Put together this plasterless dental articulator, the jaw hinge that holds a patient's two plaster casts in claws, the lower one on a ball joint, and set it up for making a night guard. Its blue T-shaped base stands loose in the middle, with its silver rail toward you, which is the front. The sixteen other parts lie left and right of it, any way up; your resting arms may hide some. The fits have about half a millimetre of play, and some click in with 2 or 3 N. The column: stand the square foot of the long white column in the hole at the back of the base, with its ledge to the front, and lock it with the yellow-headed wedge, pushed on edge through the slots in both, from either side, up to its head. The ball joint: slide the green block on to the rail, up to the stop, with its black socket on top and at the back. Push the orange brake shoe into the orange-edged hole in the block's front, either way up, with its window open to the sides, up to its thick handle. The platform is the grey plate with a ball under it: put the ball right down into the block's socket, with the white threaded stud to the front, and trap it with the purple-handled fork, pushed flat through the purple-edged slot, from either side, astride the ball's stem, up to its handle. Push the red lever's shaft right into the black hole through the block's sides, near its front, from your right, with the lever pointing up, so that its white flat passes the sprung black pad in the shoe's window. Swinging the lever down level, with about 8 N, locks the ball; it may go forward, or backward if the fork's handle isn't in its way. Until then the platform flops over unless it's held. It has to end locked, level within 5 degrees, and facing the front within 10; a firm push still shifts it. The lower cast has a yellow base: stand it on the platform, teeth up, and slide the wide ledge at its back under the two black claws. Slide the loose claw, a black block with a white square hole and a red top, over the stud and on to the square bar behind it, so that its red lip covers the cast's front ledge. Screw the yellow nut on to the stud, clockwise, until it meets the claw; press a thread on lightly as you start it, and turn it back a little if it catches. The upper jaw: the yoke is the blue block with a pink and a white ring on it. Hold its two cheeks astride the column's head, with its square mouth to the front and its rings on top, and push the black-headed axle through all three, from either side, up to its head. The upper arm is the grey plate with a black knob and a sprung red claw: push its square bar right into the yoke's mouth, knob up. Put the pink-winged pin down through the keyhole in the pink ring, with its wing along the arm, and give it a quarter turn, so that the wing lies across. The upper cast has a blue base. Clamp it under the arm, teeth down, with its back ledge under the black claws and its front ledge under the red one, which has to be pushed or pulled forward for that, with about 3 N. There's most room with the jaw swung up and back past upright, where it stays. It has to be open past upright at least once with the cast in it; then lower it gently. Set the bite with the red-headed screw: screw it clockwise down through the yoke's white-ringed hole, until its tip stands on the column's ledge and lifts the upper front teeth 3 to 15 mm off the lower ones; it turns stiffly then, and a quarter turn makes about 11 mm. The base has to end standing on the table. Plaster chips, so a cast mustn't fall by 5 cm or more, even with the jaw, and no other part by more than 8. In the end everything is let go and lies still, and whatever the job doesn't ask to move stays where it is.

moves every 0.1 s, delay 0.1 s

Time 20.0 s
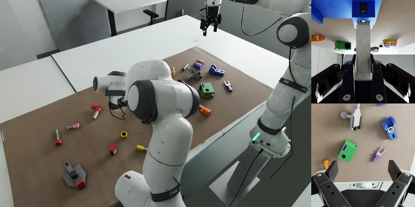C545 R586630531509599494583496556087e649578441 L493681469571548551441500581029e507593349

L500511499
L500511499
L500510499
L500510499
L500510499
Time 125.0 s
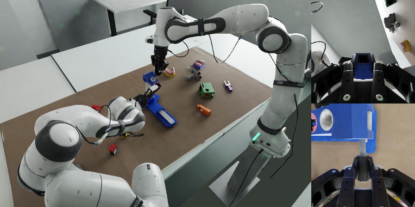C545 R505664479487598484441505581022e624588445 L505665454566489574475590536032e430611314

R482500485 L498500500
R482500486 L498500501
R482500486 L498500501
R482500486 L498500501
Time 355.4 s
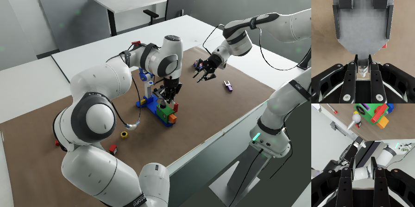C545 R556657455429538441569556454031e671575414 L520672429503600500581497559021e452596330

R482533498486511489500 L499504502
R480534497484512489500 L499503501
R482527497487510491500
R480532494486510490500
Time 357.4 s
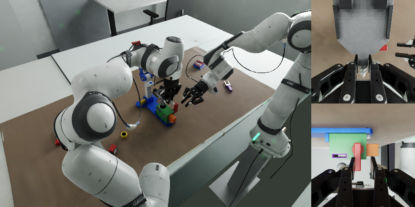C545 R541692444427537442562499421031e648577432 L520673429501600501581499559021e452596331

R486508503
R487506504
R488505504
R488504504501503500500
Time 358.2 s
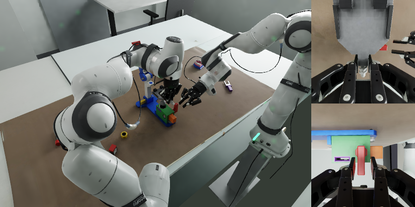C545 R538694444426538444560498420031e646577433 L520673429501600501581499559021e452596331

hold
hold
hold
hold
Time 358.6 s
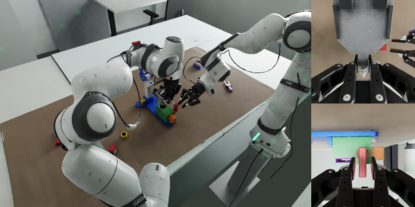C545 R537694444426538444560498420031e645578434 L520673429501600501581499559021e452596331

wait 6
L500502499
L500504499
L500506499501500501490
L500508499
L501510499
L501511499
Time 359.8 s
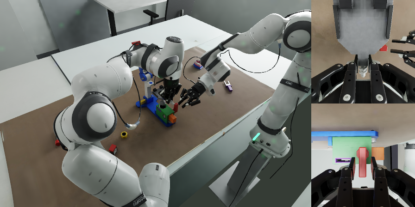C545 R537694444426538444560499420031e645578434 L519673429500600501581499559021e452596331

L502512499
L502512500
L502512500
L503512501
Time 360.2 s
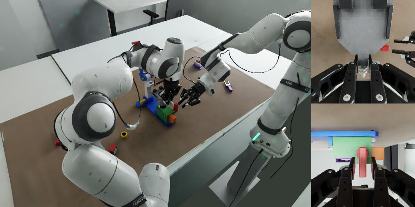C545 R537694444426538444560499420031e645578434 L519674429500600501581500559021e452596331

L503512501
L504512501
L504511501
L504511501
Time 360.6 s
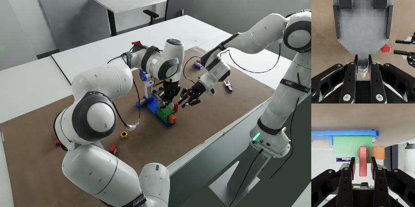C545 R537694445426538444560499420031e645578434 L519676429499600501581500559021e452596331

L504511501
L504511501
L505511501
L505511501
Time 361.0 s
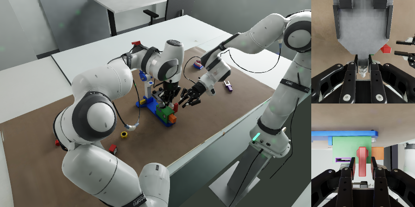C545 R538694444426538444560499420031e646578434 L519677429499600501581500559021e452596331

L505511501
L505511502
L505510502
L505509502
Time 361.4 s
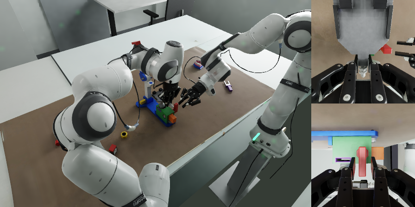C545 R538694444426538444560499420031e646577434 L519677429499600501581500559021e452596331

L505508501
L505508501
L504507500
L503505500
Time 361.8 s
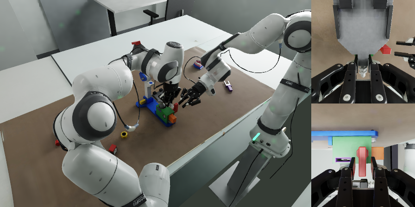C545 R538694444426538444560499420031e646577434 L519679429500600501581499559021e452596331

L501503500
hold
hold
hold
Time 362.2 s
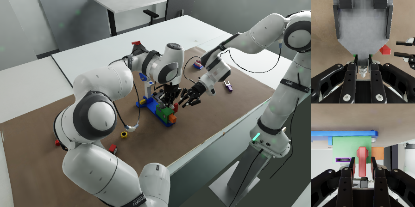C545 R538694444426538444560499420031e646577434 L520680429500600502581499559021e452596331

hold
L500502500501500500490
L500504500
L500507500
L500510500
L500508500
L500508500
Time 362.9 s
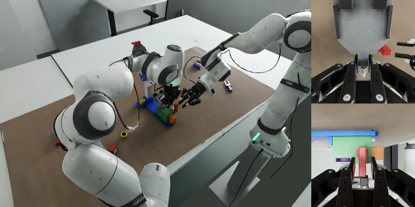C545 R538694444426538444560499420031e646577434 L520682429500600502581499559021e451596332

L500508500
L500508500
L500508500
L500507500
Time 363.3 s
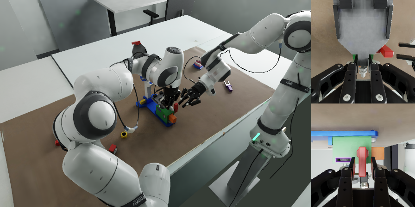C545 R538694444426538444560499420031e646577434 L520684429500600503581498559021e451597332

L500506500
L500505500
L500504500
L500504500
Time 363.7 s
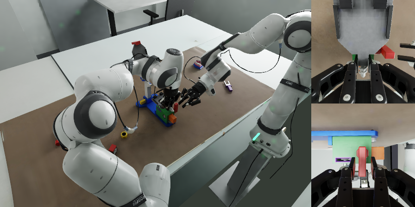C545 R538694444426538444560499420031e646577434 L520686429500600503581498559021e451597332

L500503500
L500502500
hold
hold
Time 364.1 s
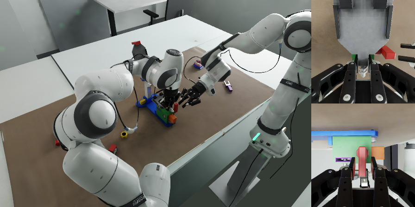C545 R538694444426538444560499420031e646577434 L520686429500600503581498559021e451597332

hold
R495503497
R491505493 L500501500
R487507490
R484509488 L500501500
R485511489
R485513491
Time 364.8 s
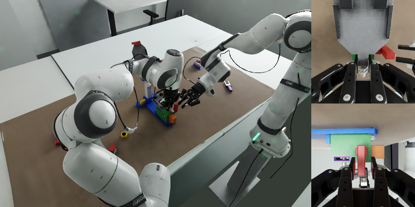C545 R536693442426537444560498420031e645578433 L520687429500600503581498559021e451597332

R486514494
R485514496
R485514496
R485514496
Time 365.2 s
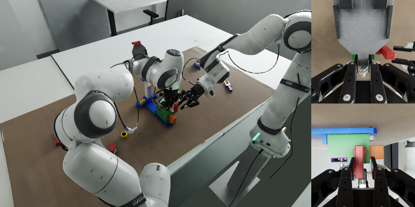C545 R535694441426536444560498420031e644578433 L520687429500600503581498559021e451597332

R485514495
R486515495
R486515495
R487514496
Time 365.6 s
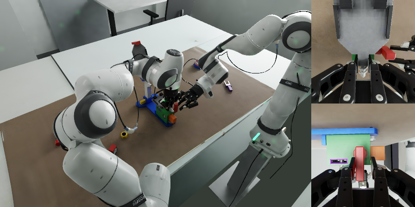C545 R533695440426536444560498420031e643578434 L520687429500600503581498559021e451597332

R488513497
R489512498
R490511498
R492510498501499500492
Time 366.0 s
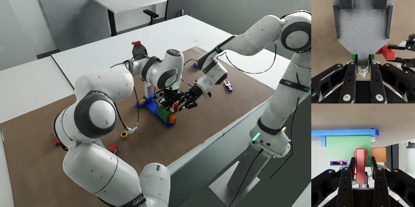C545 R532696439426537444559498420031e642579435 L520687429500600503581498559021e451597332

R494508499500500500492
R497504501500500500492
R499501501
R501498501
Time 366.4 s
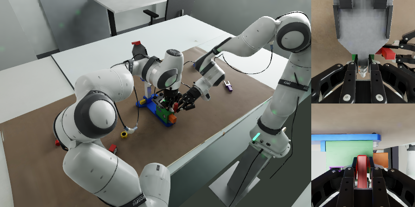C545 R530698439426537444560498420023e639580436 L520687429500600503581498559021e451597332

R502497500
R502497500
R502497500
R502497500
R502497500
R502497500509496507500
R502497500518491513500
R502497500524488518500
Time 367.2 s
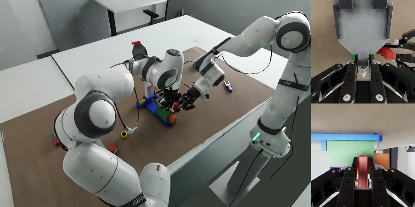C545 R530698439426537444562504421023e639580437 L520687429500600503581498559021e451597332

R503498500527486520500
R503499499528486521500
R503499499529485521500
R503499499529485521500
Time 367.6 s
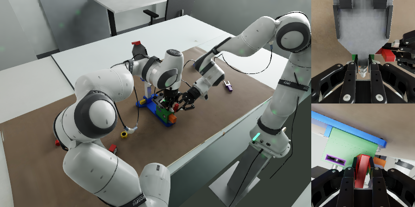C545 R530698439426537444567538436023e639580437 L520687429500600503581498559021e451597333

R503499499530485521500
R502499500530485522500
R502500500531485522500
R502500500531485522500
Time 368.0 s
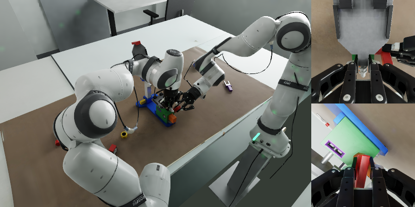C545 R530698439425537445564565458023e639580436 L520687429500600503581498559021e451597333

R502500500530485522500
R501499499530485521500
R501499499530485521500
R501499499530485521500
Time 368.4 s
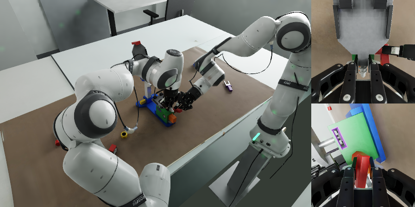C545 R530699439425538445547588496023e639580436 L520687429500600503581498559021e451597333

R501499499530485522500
R501499499524488517500
R500498499518490513500
R500498499514493510500
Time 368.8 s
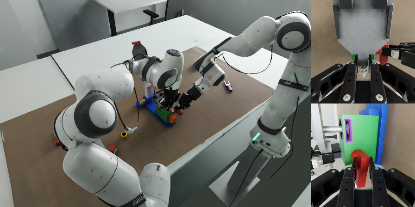C545 R531699439425538445528592526023e639580436 L520687429500600503581498559021e451597333

R500498499513493509500
R500498499509495506500
R500498498505497503500
R500498498503498502500
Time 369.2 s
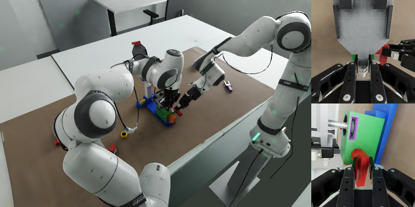C545 R531699439425538446518591538023e639580436 L520687429500600503581498559021e451597333

R500498498
R500498498
R500498498
R500498498
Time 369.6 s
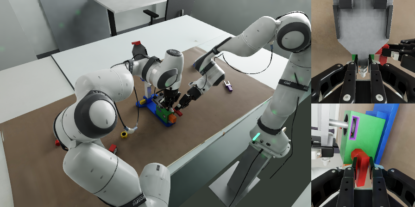C545 R531699439425538446517590539023e639580436 L520687429500600503581498559021e451597333

R500498498
R500498498
R500498498
R500498498
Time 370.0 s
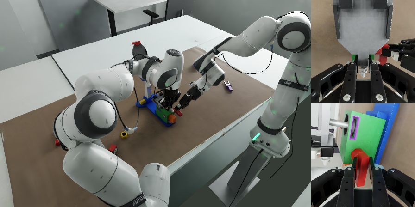C545 R531699439425538446517590540023e639580436 L520687429500600503581498559021e451597333

R500498498
R500498498
R500498498499500500508 L500501499500500500516
R500498498499500500508 L500501499500500500516
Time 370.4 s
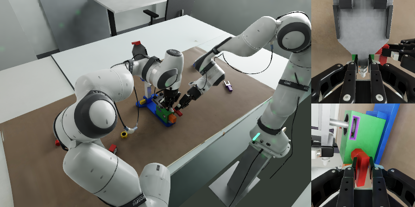C545 R531699439425538446517590540023e639579436 L520687429500600503581498559021e451597333

R500498498499500500508 L500501499500500500516
L501499499500500500509
R502502503 L502495500
R502502503 L503493501
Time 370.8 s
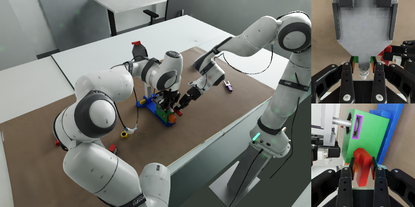C545 R530698438426538445516590541031e640579435 L519689429500600502581499559037e451597333

R501502503 L502493501
R501502503 L501494501
R501502503 L500495501
R501502503 L498497501
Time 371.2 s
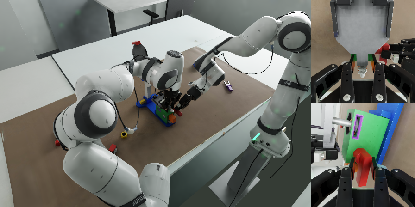C545 R530698438426538445516590541031e640579435 L520688429500600503581498559037e451597333

R501501503 L497498501
R506498507 L497491500
R511495510 L497484499
R522490516 L498471498
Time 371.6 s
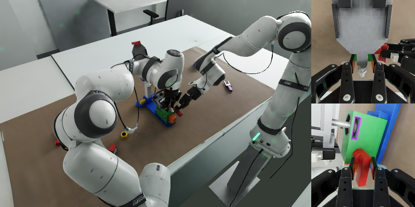C545 R531698440425538446517590540031e640579436 L520686430500600503581498559037e451597332

R532485520 L500460496
R529486515 L501468495
R531485514502499496500 L495469489497497497500
R533487513502499492500 L488470484496495495500
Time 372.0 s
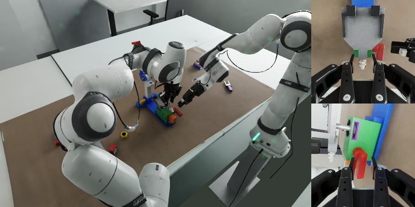C545 R537696446424537447517591539031e644578435 L519676430498600506580499560037e451596330

R531488510502499491500 L485474482495494494500
R533489513503501489500 L478479477495493493500
R535491515503502486500 L473486473495492491500
R538493517504503484500 L470491468495491490500
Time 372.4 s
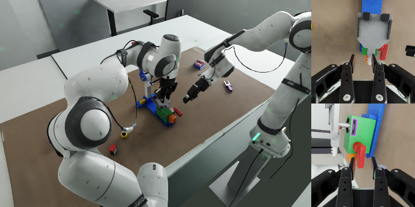C545 R545692451427543447525589538031e651576430 L512668427498600504576499565037e449595324

R530494514504502488500 L480496471496494490500
R532494515504502488500 L481501469496494490500
R536495517504503486500 L480504467496495491500
R541496522504504484500 L476506464495494491500
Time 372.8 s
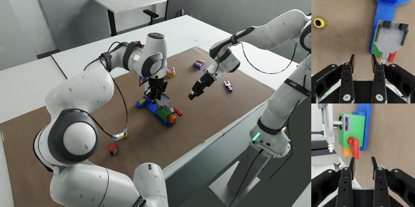C545 R552690455431552450536585538031e658575425 L502665423501600502571497570037e443597317

R533496518504503488500 L483505469496496492500
R534495518505504488500 L482506469497496492500
R537496519505504487500 L480507468497496492500
R542496522505504486500 L476509466497495493500
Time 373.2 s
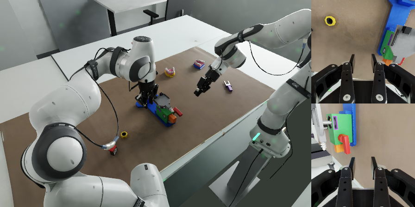C545 R563689461437562453550578537031e664575419 L491667415505600500566497575037e437601307

R534496518505504489500 L483507471497497494500
R535495518505504490500 L481508471498497493521
R537496518505504488500 L480510471498497493521
R542496520505504487500 L475512469498497494520
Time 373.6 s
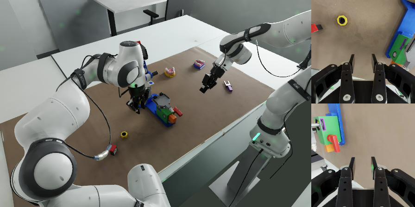C545 R572688466442570458560571537031e667575414 L483668409508600498561497579038e434605300

R533496516504503490500 L481510474499499494507
R535496517504504490511 L480512473499499494500
R538497518504504489511 L478514473499499495500
R542497521504505487511 L473516471499499495500
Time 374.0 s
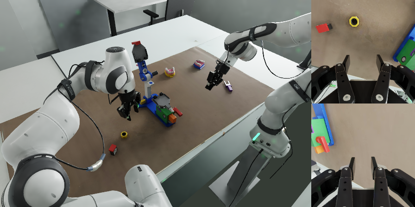C545 R583688473449578463570562535036e670576409 L473671402512599496554497584058e431609290

R534497517504503490500 L479514477500500496500
R534497518505504490500 L479517477500500495500
R536498519505504489500 L478520476499499495500
R541498522506505487500 L475523473499499494500
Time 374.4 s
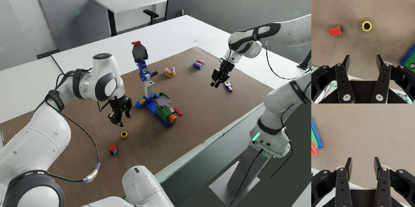C545 R592688478455583467577555532042e670577406 L465674396514599495550497587058e431612283

R533498517505504490500 L482519478499500495500
R534498518505505489500 L482521478499499494500
R536500519506505488500 L482524478499498495500
R540501522507506486500 L479528476499497495500
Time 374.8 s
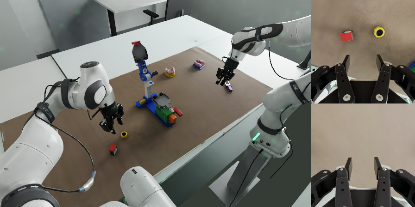C545 R604688484464589473586544528042e670577403 L455680389517598493544499590058e431616275

R531500517506505489500 L486523480499499495500
R533502519507506488500 L490525482499499494500
R536505521509507486500 L493528483499498494500
R535506522509507486500 L495528486499498495500
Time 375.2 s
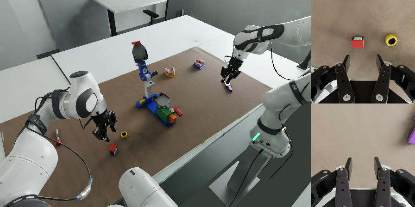C545 R612689488470593477591535523042e669578402 L448686384520598491538500592058e431618271

R536510522511508484500 L501528489500499495500
R534512522511508484500 L505524494502501496500
R529511519511507485500 L508520497503502497500
R524512516511507486500 L509513499503502498500
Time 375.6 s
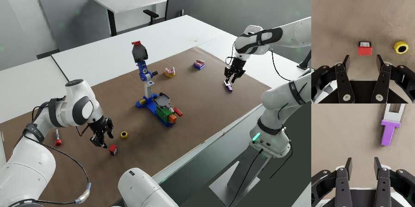C545 R624693494484598486597518515042e666578400 L445694380523597489534503594058e431621268

R519512514511506487500 L509508500503502498500
R516512512510505488500 L509505501503502498500
R514510510509504490500 L508504502503502498500
R511506509508502492500 L508504502503502498500
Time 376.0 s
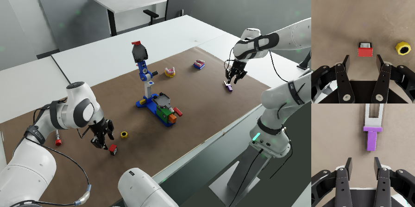C545 R629697497494600494600506507042e663578399 L445696379523597489535502594058e431621268

R508505509506500495500 L507503501503502498500
R506505508505499496500 L504502500502501498500
R505506508505499496500 L502501499
R505507509505498496500
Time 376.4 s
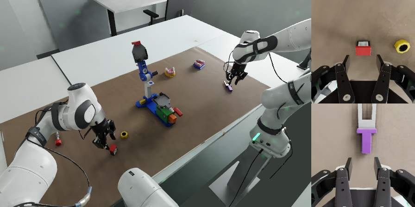C545 R631700497497600496600503504042e662578399 L447697380525596491535500594058e431622267

R504508509504498496500
R503506508504498497500
R502504509503498497500
R501503509503498497500
